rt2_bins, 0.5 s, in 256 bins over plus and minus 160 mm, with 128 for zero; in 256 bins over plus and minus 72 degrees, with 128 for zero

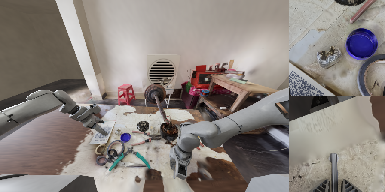R 105 -166 19, 0 -1 -100, 35 94 -1, 15. L 300 327 153, 24 -35 -91, -83 -55 0, 119. Base. Camera -109 27 667, 87 0 -50, 0 -100 0

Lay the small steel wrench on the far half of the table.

0 131 131 126 129 127 129 225 128 128 128 128 128 128 2 128 128 128
